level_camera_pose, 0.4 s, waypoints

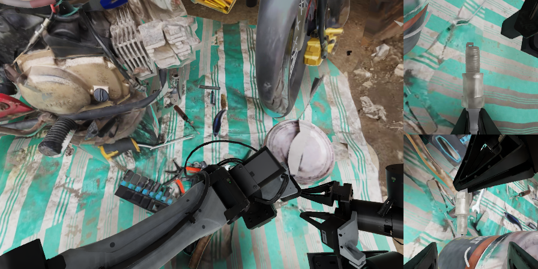R 241 479 27, -73 65 21, -26 -56 79, 57. L 161 518 22, 59 79 -17, 26 -39 -88, 10. Camera 715, 1 92 39, 100 -1 0
R560620257427565521474444579057 L540630256559579483526461412010

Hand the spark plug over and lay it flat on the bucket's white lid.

R552628258427566518474448582058 L542628255561577482523461411000
